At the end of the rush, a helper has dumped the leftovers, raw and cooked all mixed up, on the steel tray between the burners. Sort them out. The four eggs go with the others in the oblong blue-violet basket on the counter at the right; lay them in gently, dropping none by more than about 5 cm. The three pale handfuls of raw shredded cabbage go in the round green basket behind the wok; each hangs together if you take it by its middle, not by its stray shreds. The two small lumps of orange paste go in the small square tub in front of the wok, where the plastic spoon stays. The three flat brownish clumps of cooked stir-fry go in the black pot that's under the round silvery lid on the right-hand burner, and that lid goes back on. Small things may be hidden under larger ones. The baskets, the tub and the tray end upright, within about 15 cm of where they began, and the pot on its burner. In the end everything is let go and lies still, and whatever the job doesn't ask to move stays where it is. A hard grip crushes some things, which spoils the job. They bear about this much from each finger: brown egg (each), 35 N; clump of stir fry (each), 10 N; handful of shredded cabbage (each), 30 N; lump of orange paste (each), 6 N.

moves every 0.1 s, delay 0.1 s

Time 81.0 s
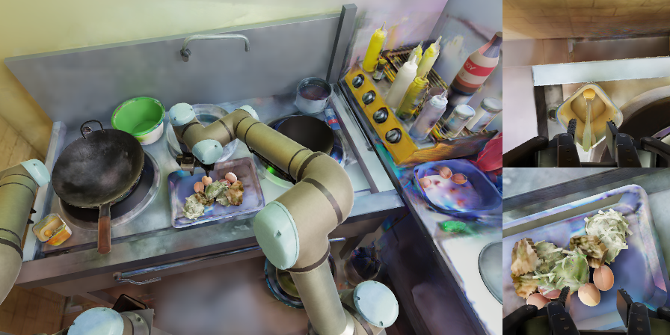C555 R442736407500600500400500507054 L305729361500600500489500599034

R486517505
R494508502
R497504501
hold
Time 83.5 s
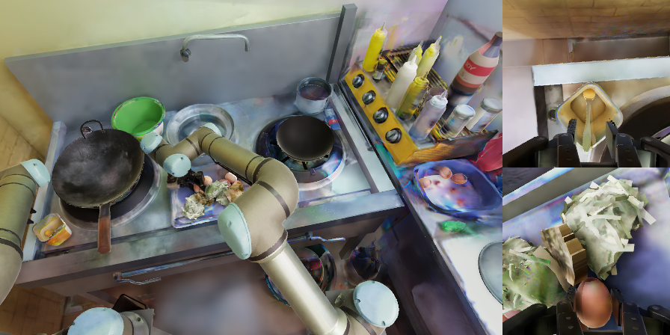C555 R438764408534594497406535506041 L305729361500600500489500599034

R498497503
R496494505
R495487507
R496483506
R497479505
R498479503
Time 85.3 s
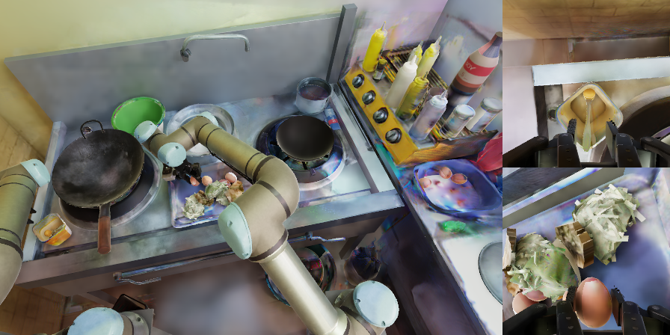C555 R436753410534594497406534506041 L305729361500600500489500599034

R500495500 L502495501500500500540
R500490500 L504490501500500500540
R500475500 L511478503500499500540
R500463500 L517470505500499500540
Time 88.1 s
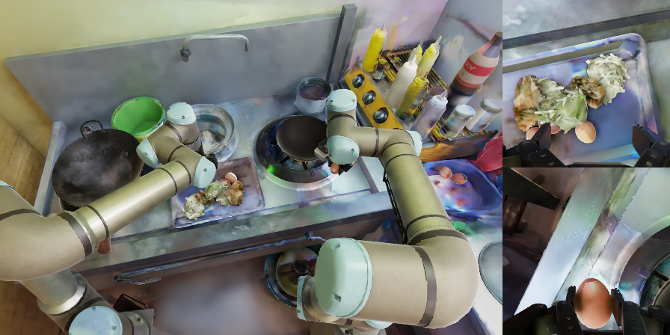C555 R575716397514599499441509580041 L449733403500600500400500498087

R576501490502516504500 L521525505
R576501490502515503500 L515518503
R577501490502514504500 L506508501
R577501491502514504500 L504504501
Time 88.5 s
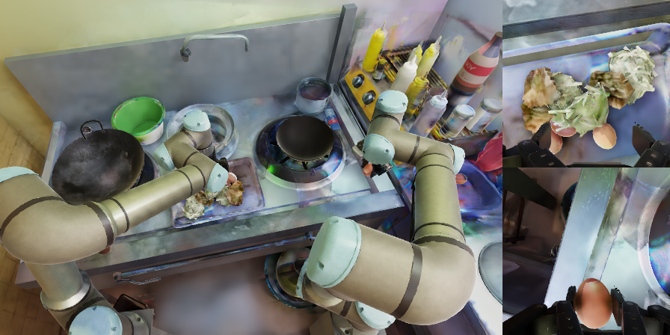C555 R603716394509600499457505590041 L454740405500600500400500496087

R578501491502514504500
R578501491501513503500
R577501491501512503500
R577501491500511503500
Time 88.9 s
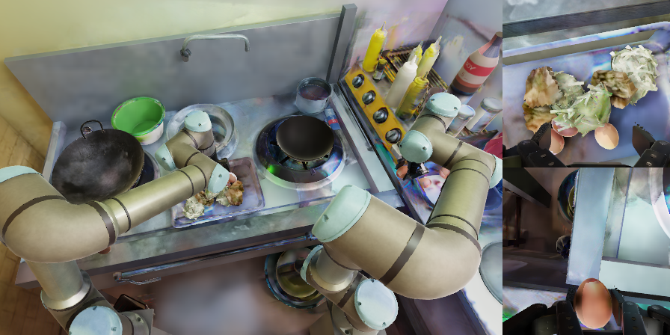C555 R631716392505600500473502596041 L455740405500600500400500496087

R577501491500510502500
R577501491500510502500
R577501491500508502500
R577501491500507502500
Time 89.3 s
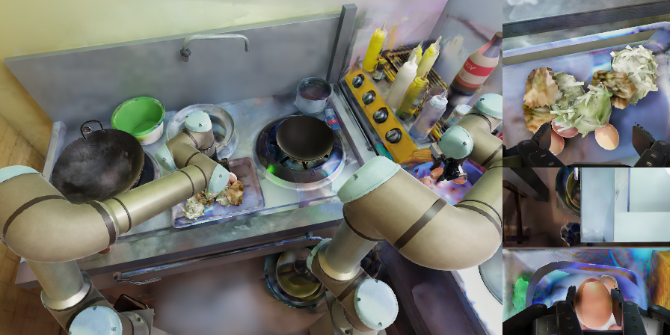C555 R659716389502600500485501599041 L455740405500600500400500497087

R575502491500505502500
R573502491501504501500
R560502493500503501500
R550502494
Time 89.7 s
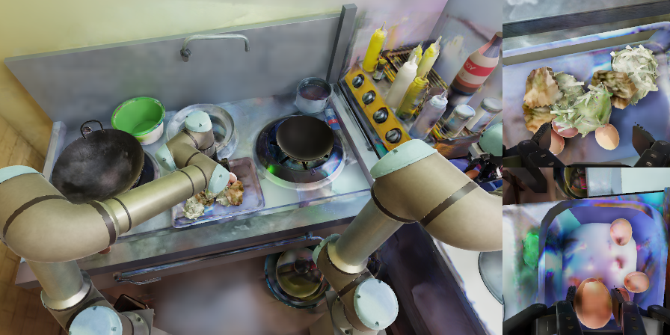C555 R686716387501600500490500600041 L455740405500600500400500497087

R532502496
R523502497
R509501499
R504501500
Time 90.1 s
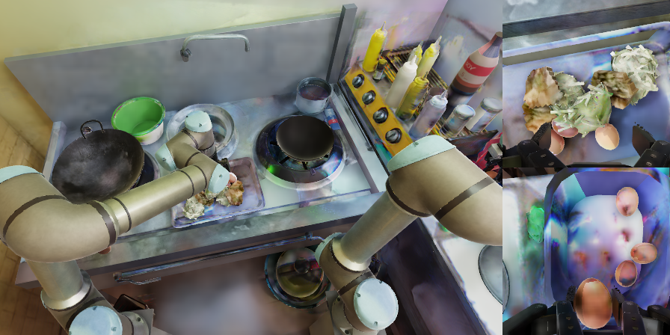C555 R695716386500600500491500600041 L455740405500600500400500497087

hold
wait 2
R500507500 L499505500500501498491
R500512501 L497510500500502497491
R499526501 L495523500499507486491
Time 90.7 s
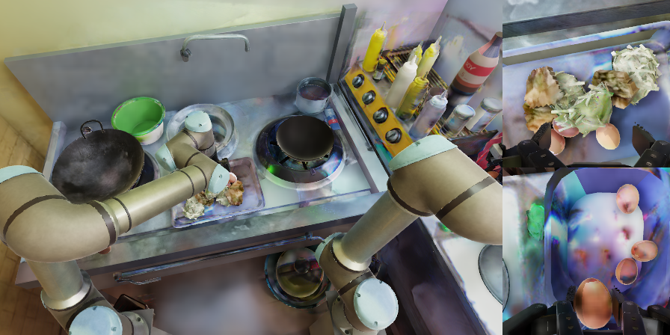C555 R695717386500600500491501600041 L455741405502600500400502498080

R499536502 L495531501498511477500
R499550501 L497540501498511475500
R499556501 L501543500498509481500
R499551500 L504539499499504491500
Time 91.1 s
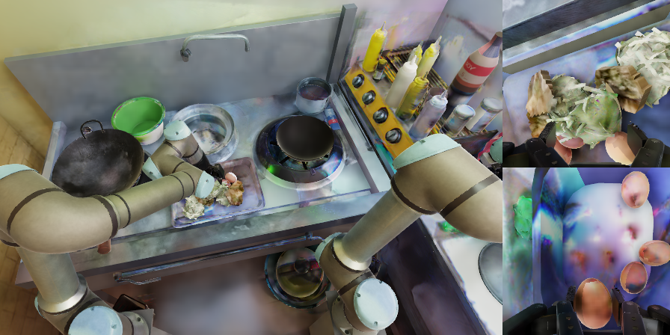C555 R695733387500600500491500600041 L454754405528596497404528509078

R499541500 L505531499500502496500
R500526500 L505520499
R499519500 L503516498
R500509500 L501508498
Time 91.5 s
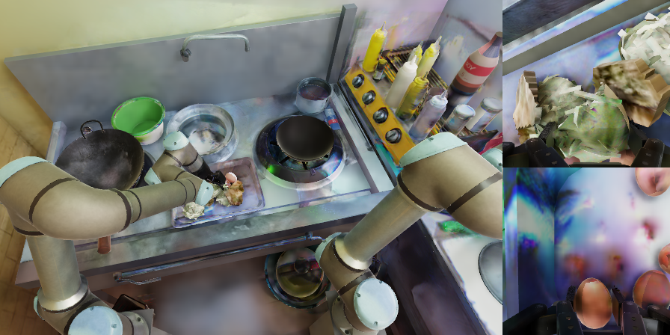C555 R695744387500600500491500600041 L456763405531595497406531511078

R499505500 L500504499
hold
hold
hold
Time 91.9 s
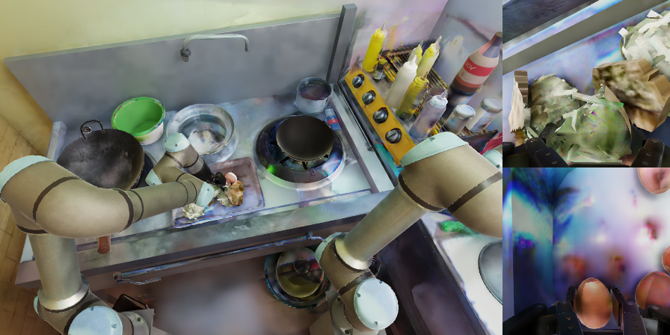C555 R695745387500600499491501600041 L456764405531595497406531511078

hold
R500501500500500500507 L500501499500500500479
R500501500500500500507 L500501499500500500479
R500500500500500500507 L500501499500500500479
L500500500499500501493
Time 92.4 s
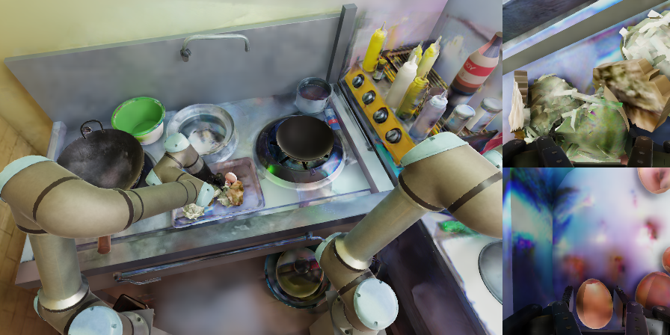C555 R695745387500600499491501600048 L456764405531595497406531511063

R500496500 L500500500499500501495
R500492500
R500481500
R501471501
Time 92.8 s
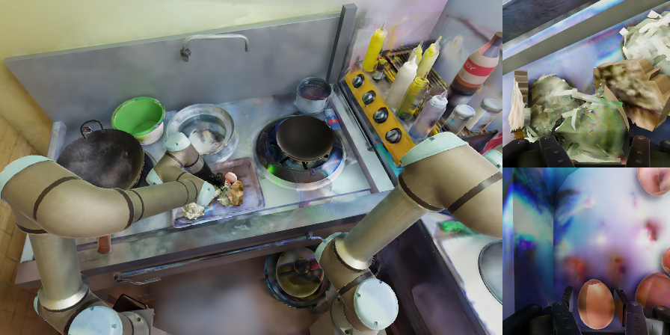C555 R695744387500600499491501600048 L456763405530595496405531511061

R501459501
R501453501
R501455500
R501461500
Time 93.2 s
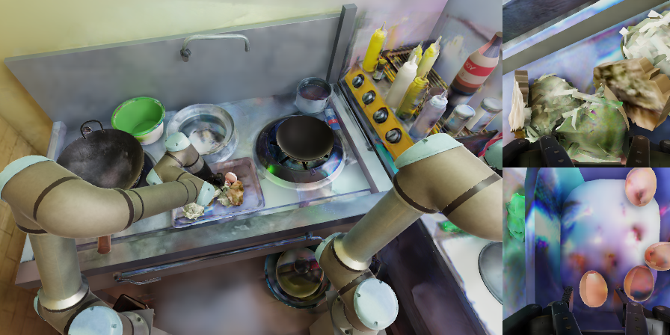C555 R695729387500600499491501600048 L456763405530595496405531511060

R501473500
R501480500
R501491500
R501494500
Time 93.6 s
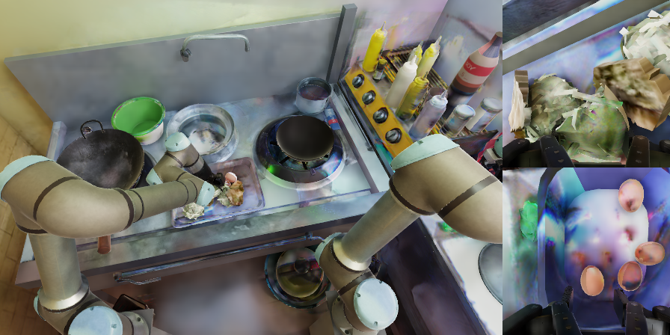C555 R695722387500600499491501600048 L456763405530595496405531511060

R501497500
R501497500
R501497500
R501497500
R501498500
hold
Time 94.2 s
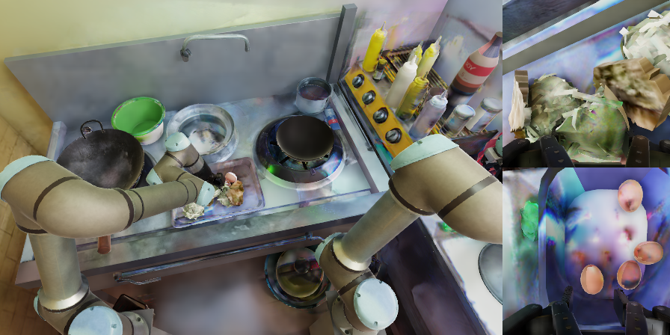C555 R695721387500600499491501600048 L456763405530595496405531511060

hold
L499496499
L499491499
L499479499
L500470501
L501470502
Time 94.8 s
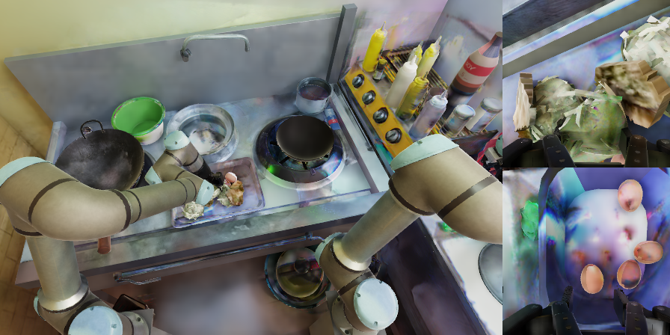C555 R695721387500600499491501600048 L456758404530595495405530511057

L501477502
L500488501
L500494501
L500500500
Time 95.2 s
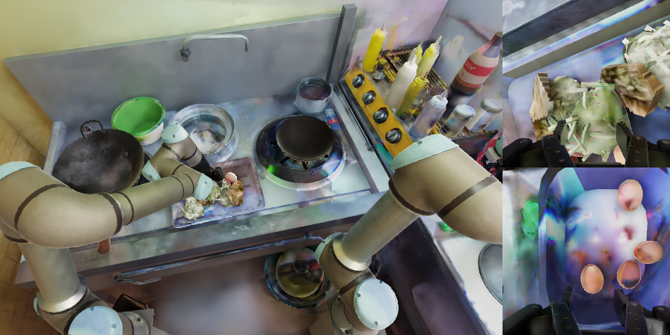C555 R695721387500600499491501600048 L456753405530595496405530511057

hold
hold
hold
hold
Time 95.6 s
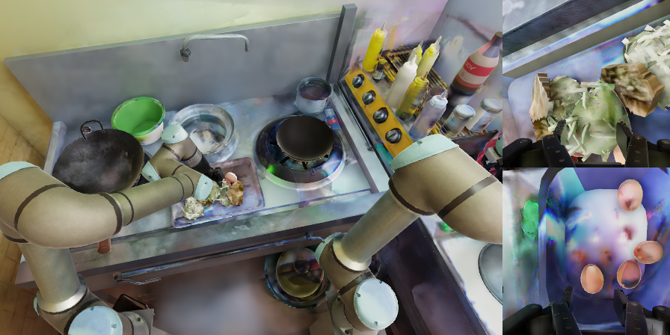C555 R695721387500600499491501600048 L456753405530595496405531511057

R495498501500500500521 L500494500
R490496501500500500521 L500488500
R475493502500500501519 L499471500500500500530
R464492502500500501507 L498459500500500500530
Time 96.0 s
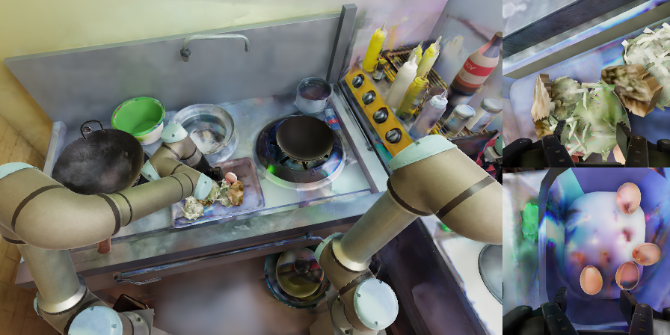C555 R692720387500600500491500600069 L456750404530595495405530511057

R445491504 L484450495500497502530
R435492505 L470451490499494504518
R425495507498499501500 L448458482498487508505
R424497507 L436467477497482511500
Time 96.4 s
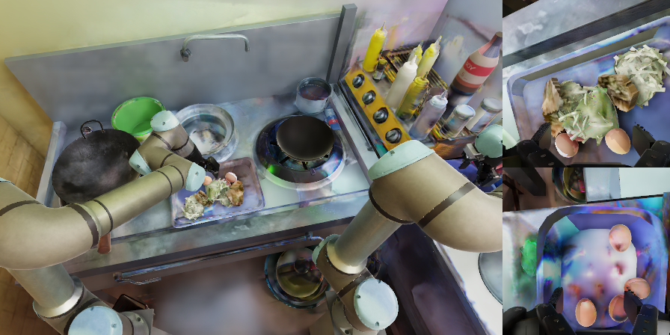C555 R670716388500600500491500600068 L447733401526597496404526504087

R421499506497499501500 L426478473498476514500
R421500505497500501500 L424484472499474516500
R421501506497500501500 L425489472500476515500
R421502506497500502500 L427489473500478513500
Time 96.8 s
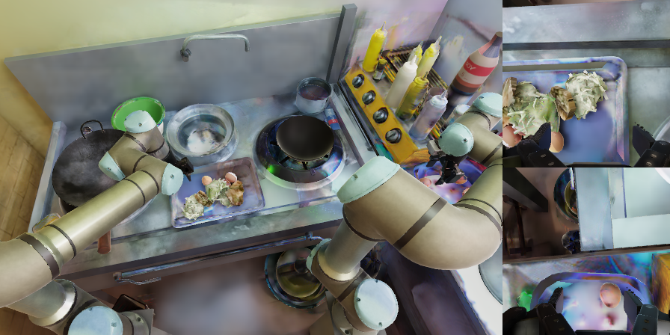C555 R642716390499600496490504599068 L420726390508600499404507474087

R421501505496499502500 L439492477500485508500
R421501505496499502500 L448493481501490505500
R421501505496499502500 L466495487501496502500
R421502505496499502500 L476496491
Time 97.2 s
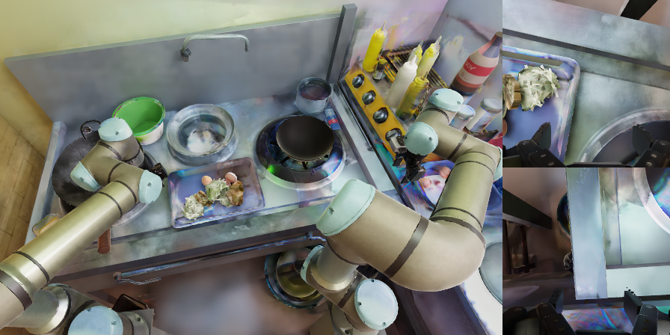C555 R614716391497600492489508599068 L401724382500600500408500460087

R421502505495499502500 L490498496
R421502505495499502500 L495499498
R421501505495499502500
R421500506495499502500
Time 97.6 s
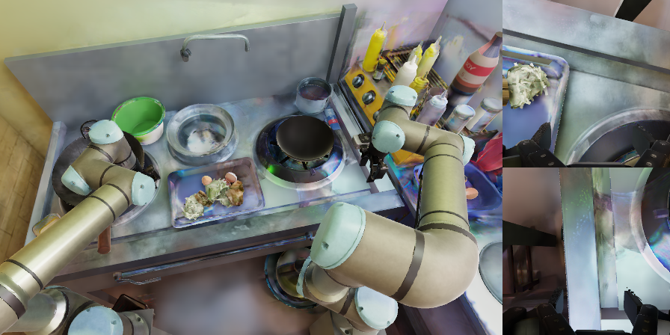C555 R585716393495599486488513598068 L398723381500600500409500459087

R421501506495499502500
R421502506495499502500
R422502505495499502500
R422501505495499502500
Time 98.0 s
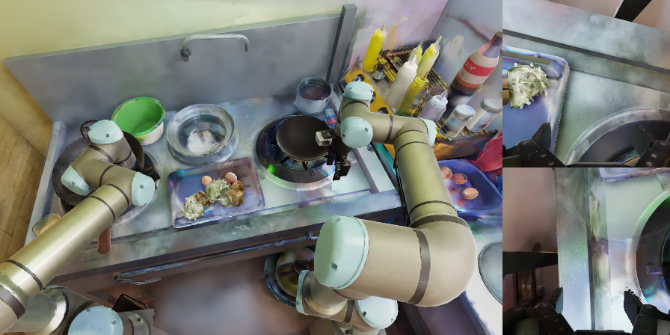C555 R557716394493598480486519597068 L398723381500600500409500459087

R422501505495499502500
R421501506495499502500
R422502506495499502500
R422501506495500502500
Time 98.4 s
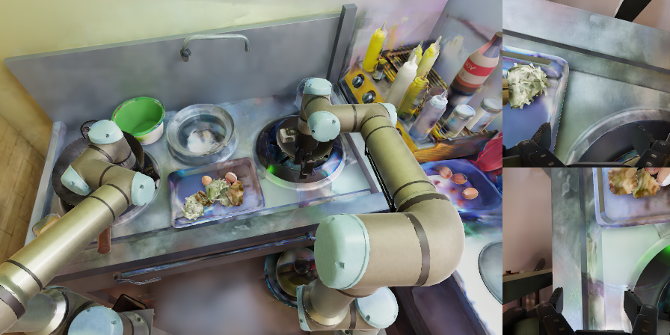C555 R528716396491596475485524596068 L398723381500600500409500459087

R422502505496500502500
R422502505496499501500
R421503505496499501500
R422504505496499501500
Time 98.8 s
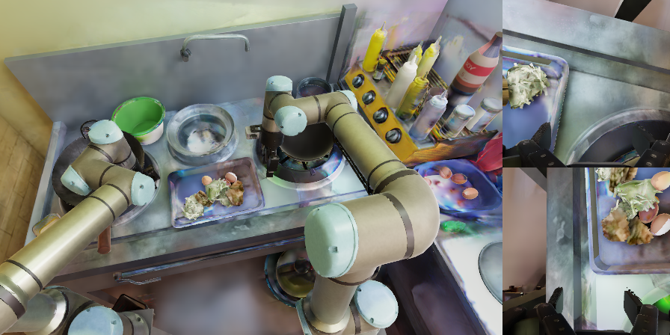C555 R500716397490595470483528595068 L398723381500600500409500459087

R423510505496500501500
R424516505497499501500
R427527505497500501500
R429534505497499501500
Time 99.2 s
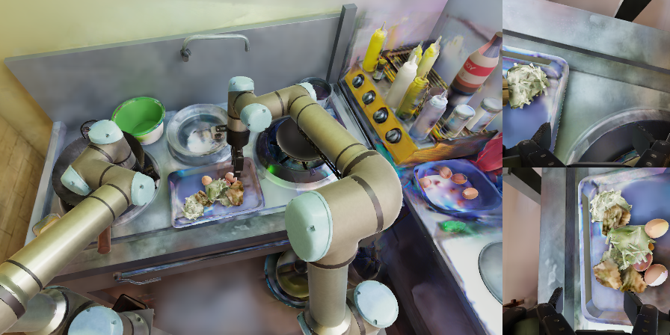C555 R472720399488594467482531593068 L398723381500600500409500459087

R437544504
R443548504
R458546502
R466540502
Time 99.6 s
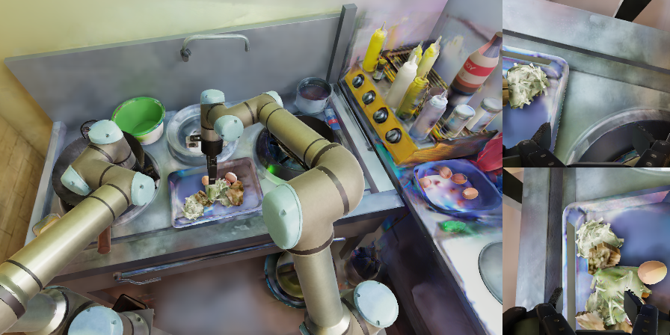C555 R451736400488593465482532593068 L398723381500600500409500459087

R479528500
R485520500
R494509500
R497506500
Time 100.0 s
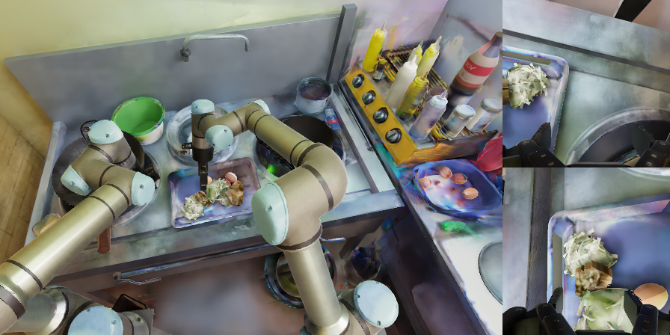C555 R446743400488593465482533593068 L398723381500600500409500459087

R500502499
R500503498
R500503499
R500502499
R500502499
hold
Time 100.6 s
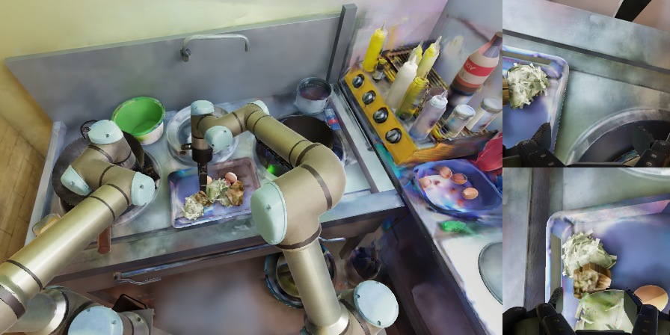C555 R445744400488593465482533593068 L398723381500600500409500459087

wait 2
R500504498
R500508497
R499518493501502501500
R498525491502503501500
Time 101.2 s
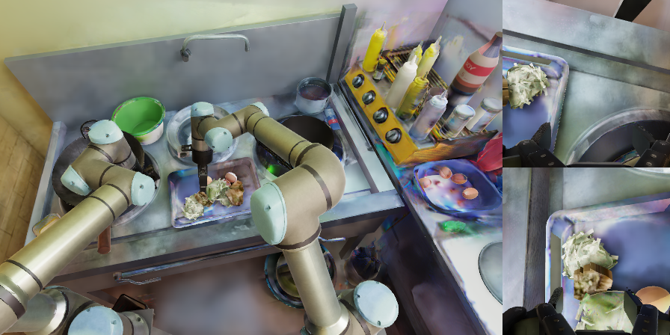C555 R445746399488593465482533593068 L398723381500600500409500459087

R497532488502503501500
R496530489
R496526490
R497522492
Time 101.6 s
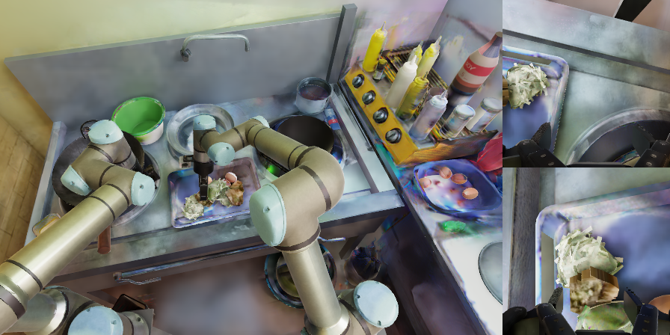C555 R444758395486593467484531594068 L398723381500600500409500459087

R498515495
R499512496
R499506498
R499503498
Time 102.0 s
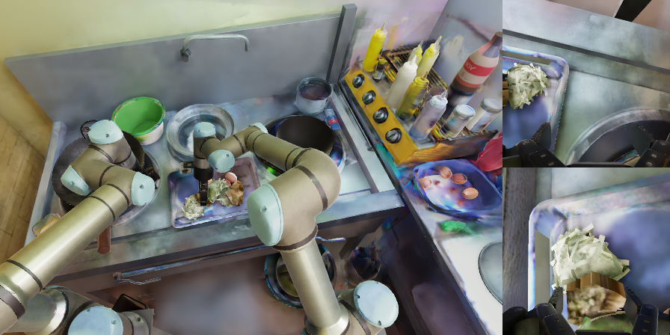C555 R444762393486593467484531594068 L398723381500600500409500459087

hold
hold
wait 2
R500500500500500500483
R500500500500500500483
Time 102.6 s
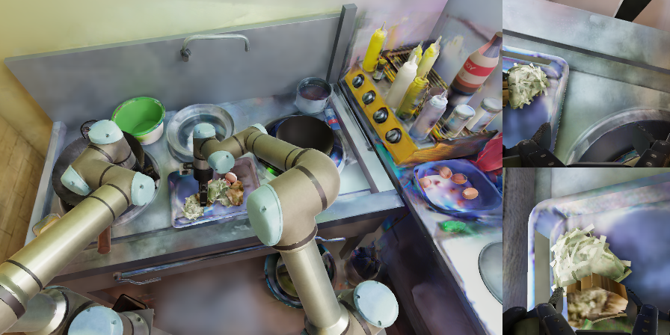C555 R443762393486593467484531594067 L398723381500600500409500459087

R500500500500500500484
hold
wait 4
R500500501500500500505
R500500501500500500505
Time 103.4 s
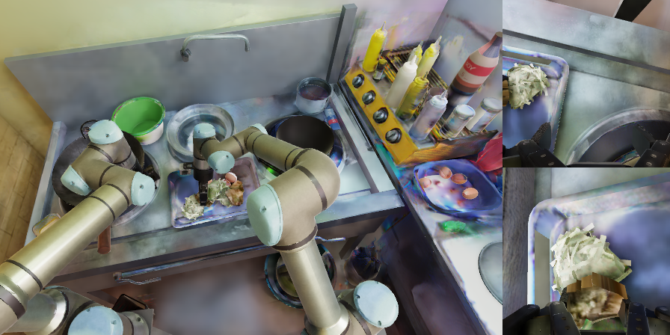C555 R443762393486593467484531594051 L398723381500600500409500459087

R501500501500500500505
hold
R500500501500500500494
R500500500500500500494
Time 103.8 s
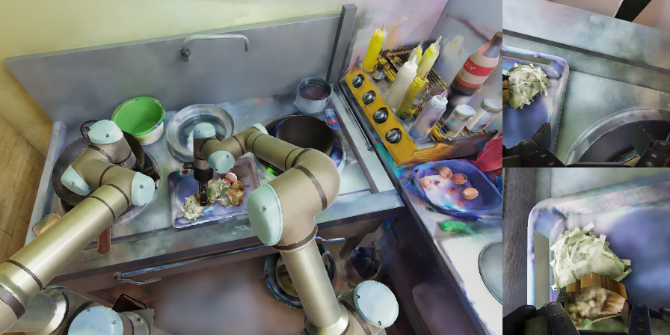C555 R444762393486593467484531594056 L398723381500600500409500459087

R500500500500500500494
hold
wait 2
R500500500500500500505
R500500500500500500505
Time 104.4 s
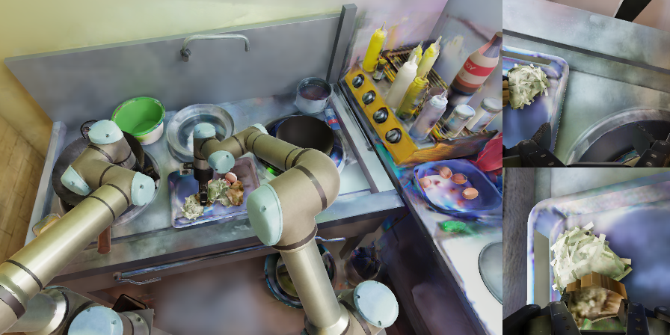C555 R444762393486593467484531594050 L398723381500600500409500459087

R500500500500500500505
hold
R500500500500500500494
R500500500500500500494
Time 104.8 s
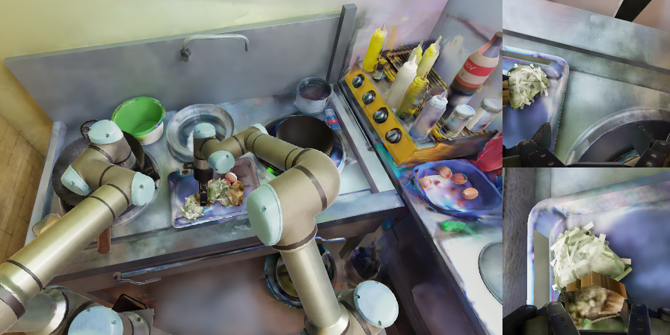C555 R444762393486593467484531594055 L398723381500600500409500459087

R500500500500500500494
hold
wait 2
R500500500500500500505
R500500500500500500505
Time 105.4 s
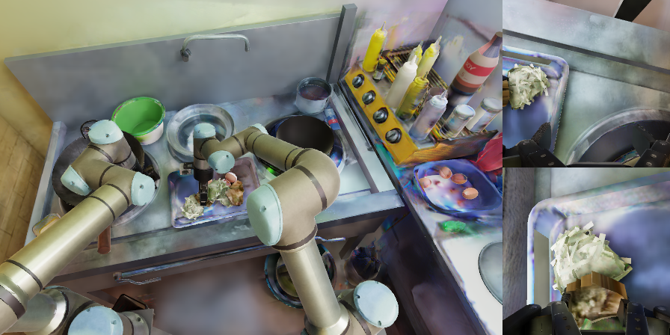C555 R444762393486593467484531594049 L398723381500600500409500459087

R500500500500500500505
hold
R500500500500500500494
R500500500500500500494
